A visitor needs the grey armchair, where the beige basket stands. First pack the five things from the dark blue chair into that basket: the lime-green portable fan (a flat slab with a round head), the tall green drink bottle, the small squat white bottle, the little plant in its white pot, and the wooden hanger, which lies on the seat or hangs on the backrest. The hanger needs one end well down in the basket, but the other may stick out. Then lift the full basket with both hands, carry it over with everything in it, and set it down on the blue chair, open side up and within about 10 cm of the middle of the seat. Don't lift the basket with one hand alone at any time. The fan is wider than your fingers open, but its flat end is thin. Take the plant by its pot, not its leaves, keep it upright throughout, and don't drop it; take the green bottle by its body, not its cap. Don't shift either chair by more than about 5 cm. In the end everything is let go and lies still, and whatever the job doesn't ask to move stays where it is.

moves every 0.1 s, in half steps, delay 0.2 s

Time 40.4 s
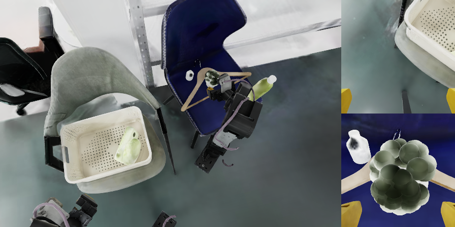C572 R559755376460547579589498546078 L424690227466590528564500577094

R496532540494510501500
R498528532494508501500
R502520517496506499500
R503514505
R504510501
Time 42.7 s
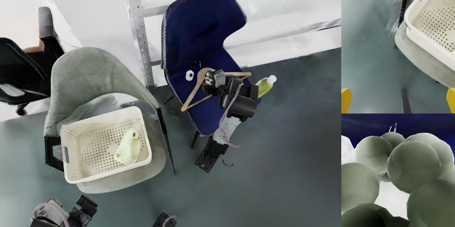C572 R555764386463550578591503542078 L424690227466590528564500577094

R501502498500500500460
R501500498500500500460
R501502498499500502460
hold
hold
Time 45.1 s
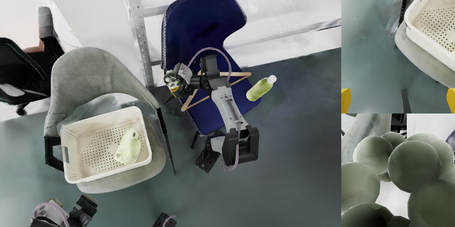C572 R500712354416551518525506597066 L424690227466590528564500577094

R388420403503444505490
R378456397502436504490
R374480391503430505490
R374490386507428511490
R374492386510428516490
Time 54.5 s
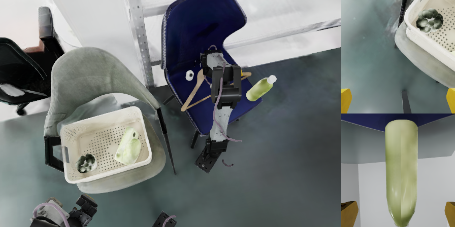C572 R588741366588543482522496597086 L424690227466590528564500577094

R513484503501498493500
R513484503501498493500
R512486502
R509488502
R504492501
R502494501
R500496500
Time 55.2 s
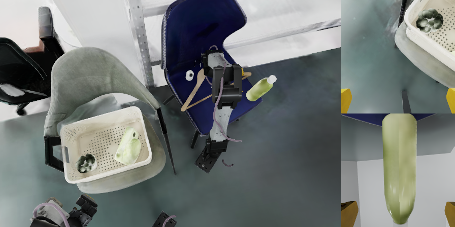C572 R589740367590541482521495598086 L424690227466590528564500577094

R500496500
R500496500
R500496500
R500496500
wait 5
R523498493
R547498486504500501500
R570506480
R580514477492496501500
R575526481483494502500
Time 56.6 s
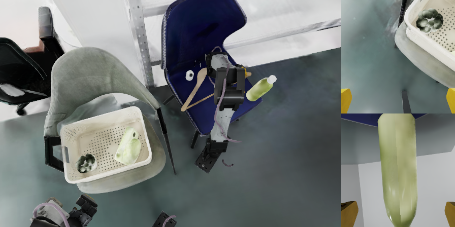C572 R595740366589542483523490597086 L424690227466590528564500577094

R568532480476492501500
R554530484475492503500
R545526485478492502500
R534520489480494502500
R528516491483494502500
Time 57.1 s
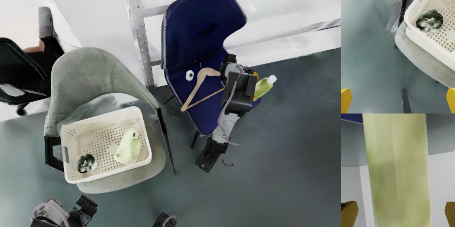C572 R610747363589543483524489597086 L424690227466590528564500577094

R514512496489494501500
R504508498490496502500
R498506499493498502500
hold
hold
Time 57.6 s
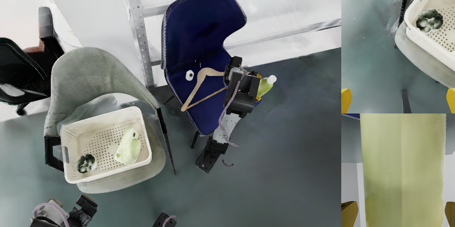C572 R614749361589542482522495597086 L424690227466590528564500577094

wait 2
R499502504
R500502503
R499502504
R499502504
R501502506
R501502506
R499502504500498500460
R499502504500498500460
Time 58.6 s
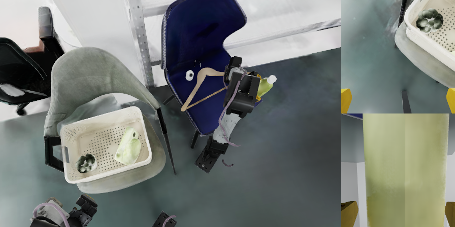C572 R614749361589542482522496598086 L424690227466590528564500577094

R499502502499500502460
R499502502499500502460
R500502503500500500460
R499502504500500500460
R502464510503500497490
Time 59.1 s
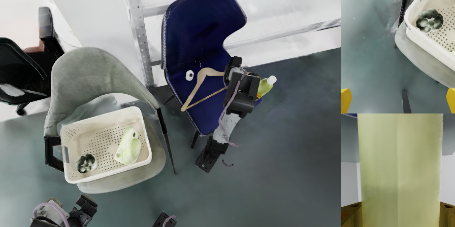C572 R614749361589542482522496598063 L424690227466590528564500577094

R507428516503500493490
R477404525515494497490
R450380537531492499490
R407366546547486505490
R374368555561484510490
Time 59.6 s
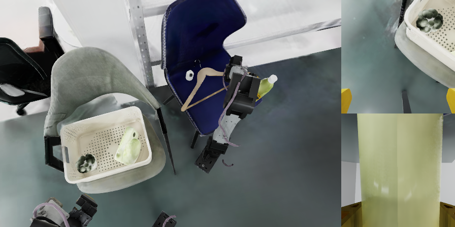C572 R612746359586547480520505598063 L424690227466590528564500577094

R353382551566482520490
R347396546568484527490
R344402534566486533490
R343404526562486537490
R342402509557486544490
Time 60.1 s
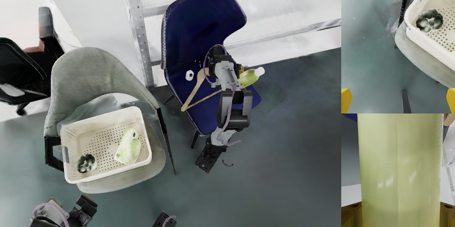C572 R584729365578562505505486599063 L424690227466590528564500577094

R343402497553484545490
R345400478547484550490
R348402465543482555490
R349402455540484558490
R350402451538486561490
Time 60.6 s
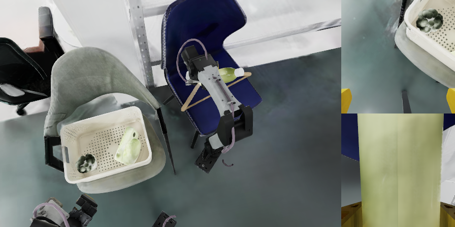C572 R550715362555578530496466594063 L424690227466590528564500577094

R343406459538490564490
R340410463536494567490
R334408474540500568490
R332406483542504569490
R332416470534500563490
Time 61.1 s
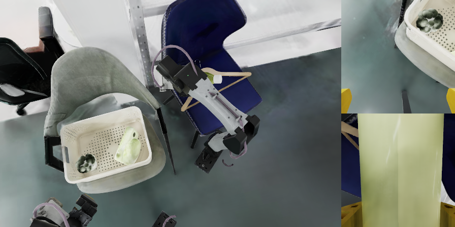C572 R518700351518584551496449586063 L424690227466590528564500577094

R338426452526492557490
R347438423514478547490
R349444407506468541490
R356454395502454530490
R357462387500446523490
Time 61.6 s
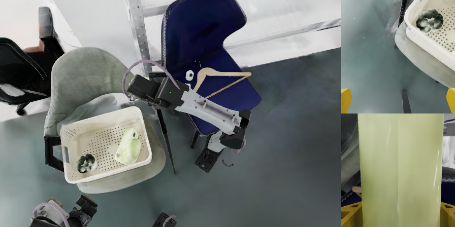C572 R484690339484579560501440580063 L424690227466590528564500577094

R359478384497444516490
R358490386494444513490
R355512399493454512490
R355528406492462514490
R358550424489478517490
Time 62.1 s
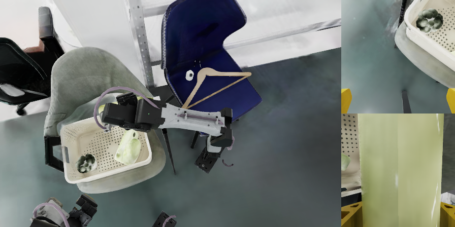C572 R456692316460579546476443578063 L424690227466590528564500577094

R362564438486490517490
R371576456486502517490
R376584469486510517490
R380584473486514517490
R384584476487516520490
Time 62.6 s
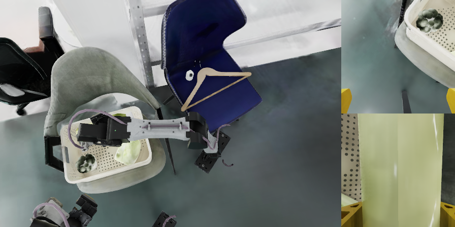C572 R429714305455582535467448579063 L424690227466590528564500577094

R406590476488514518490
R426598477489512514490
R457588481493508512490
R477584484495506509490
R491572485498504506490
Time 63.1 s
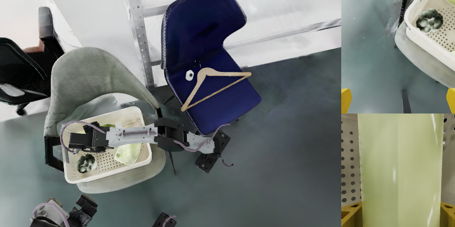C572 R412741304457584534474453584063 L424690227466590528564500577094

R491560485499502507490
R491548485499502507490
R494540485498500506490
R492508494499502507490
R497494503
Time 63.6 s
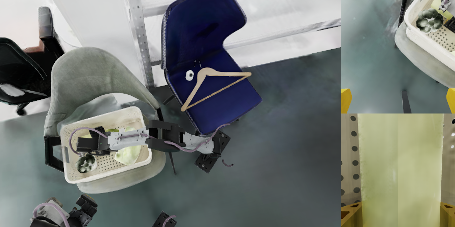C572 R412758304458584534475454585063 L424690227466590528564500577094

R497494500
R497494497
R497494495
R497494495
R497494495
R497494495
R498494496
R497494497
R498494499
R497494497
R497494497
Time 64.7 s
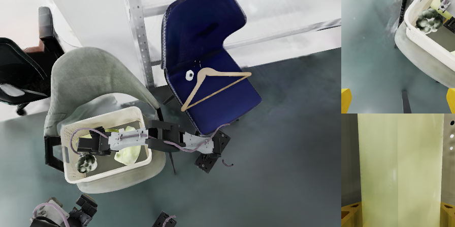C572 R412759304457583534476453585063 L424690227466590528564500577094

R497494497
R498494499
R498494499
R498494499
R498494499500500503514
R498494499500500503513
R498494499499500502511
R500494500
R500494500
R501494498
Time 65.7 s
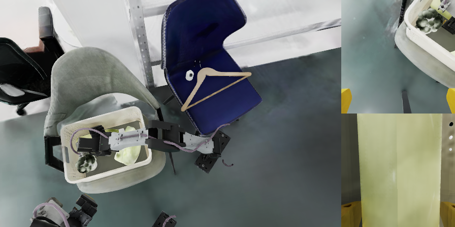C572 R412759304456583534476453585075 L424690227466590528564500577094

R518464491503500500500
R535434485504502498500
R538384484505504504500
R525346482503504513500
R537338517504506511500
R550338553505508509500
R562344576505510507500
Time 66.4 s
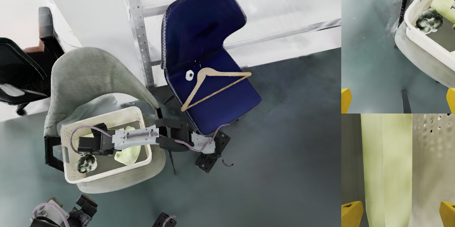C572 R420743303458583536476452584075 L424690227466590528564500577094

R568350591504512508500
R579364587501514506500
R591378576497516500500
R606400570491522498495
R617418568488530498495
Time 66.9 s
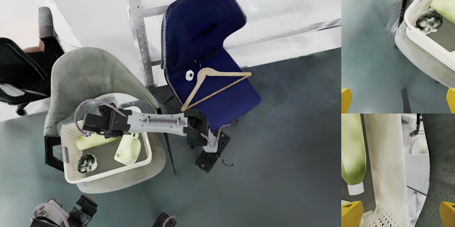C572 R437715318462583541485451586075 L424690227466590528564500577094

R636454561483536489494
R647480554481540482500
R649498548479542481495
R650508543477542481500
R652520538474536482500
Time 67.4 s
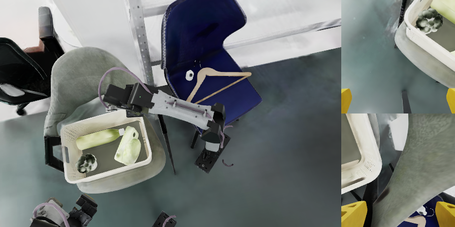C572 R467703333482589542500458591066 L424690227466590528564500577094

R652526535471530482500
R643538536470528489500
R631548541468524498500
R610578561468534505500
R593600580468544511500
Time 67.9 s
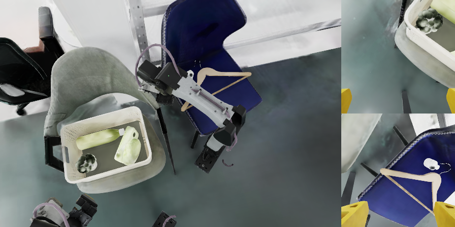C572 R498705343502595532522469592064 L424690227466590528564500577094

R574612593472560519500
R561614600477572525500
R548616606482580529500
R542614608485584534500
R531604602489580532500
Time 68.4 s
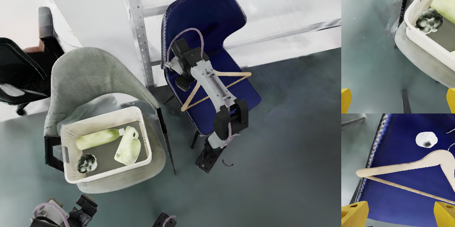C572 R522723366502598520564483575064 L424690227466590528564500577094

R522592594492574532500
R505582563490552525500
R496574543491536518500
R491548521493520512500
R491532508492510509500
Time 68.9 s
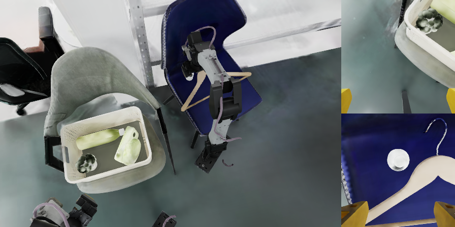C572 R530741387495598521592496538064 L424690227466590528564500577094

R496524499492506507500
R497524497491504505500
R497524497492502504500
R498524496490502502500
R498524496490502502500
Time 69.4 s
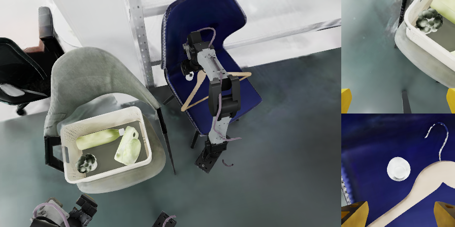C572 R529743389493597522595499532064 L424690227466590528564500577094

R498524496490500502500
R498524496490500502500
R498524496490500502500
R498524496490500502500
R498524496490500502500
R498524496490500502500
R500520497493500502500
R498510499
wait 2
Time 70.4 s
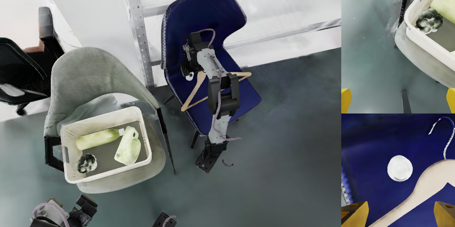C572 R529746389492598519595501532064 L424690227466590528564500577094

hold
R495530509496500502500
R492556519493500505500
R491580524493500505500
R491584521493500505500
R492570514
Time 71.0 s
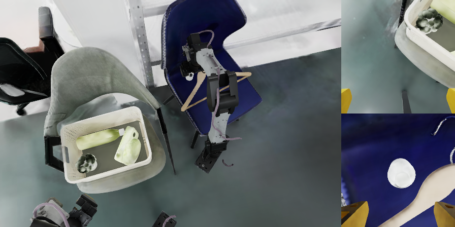C572 R528752391491598517595503532064 L424690227466590528564500577094

R493564505
R497550500
R497540500
R500526497
R500516497
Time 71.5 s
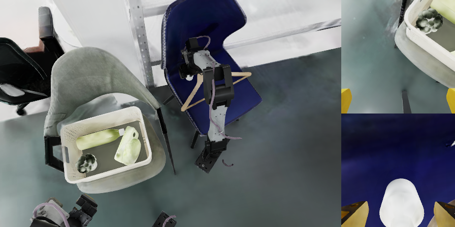C572 R527765394489598516595505532064 L424690227466590528564500577094

R499510494
R501508496
R501510496
R501510496
R501510496
R499508494
R501508496
R501508496
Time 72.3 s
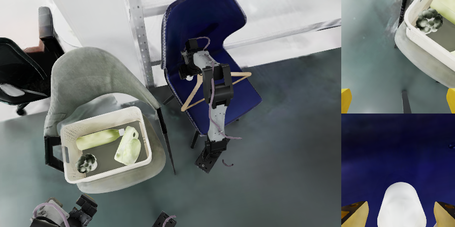C572 R526766395489598515595505532064 L424690227466590528564500577094

R500506497
R500506497
R500506497
R500506497
R500506497
R500506497
R500504497
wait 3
R501502498501500498460
R501502498501500498460
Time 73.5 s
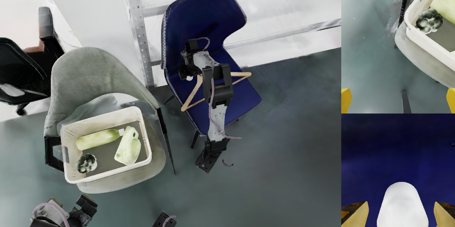C572 R526767394489598515595506532064 L424690227466590528564500577094

R500500500501500498460
R500498500501500498461
R501498498501500498461
R501498498500500497461
R498454506504500501490
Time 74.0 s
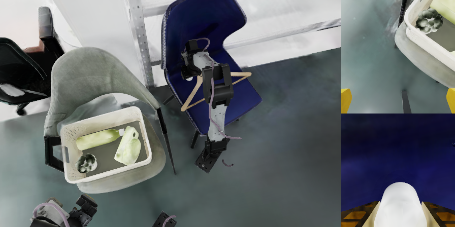C572 R526768394489598515595506532039 L424690227466590528564500577094

R494410513510502503490
R483370499512500507490
R469338493520498511490
R461320469522498515490
R456322439519498518490
